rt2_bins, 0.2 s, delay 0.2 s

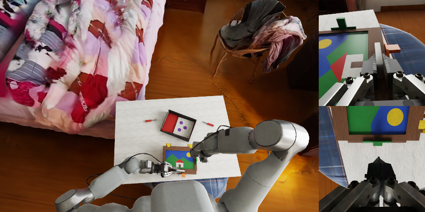R 294 -200 165, 1 0 -100, 100 -10 1, 0. L 237 -75 101, -10 -91 -41, -99 11 0, 9. Camera 49 49 1391, 44 -2 -90, -6 -100 -1

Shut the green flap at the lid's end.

0 128 128 128 128 128 128 255 128 132 135 128 128 128 197
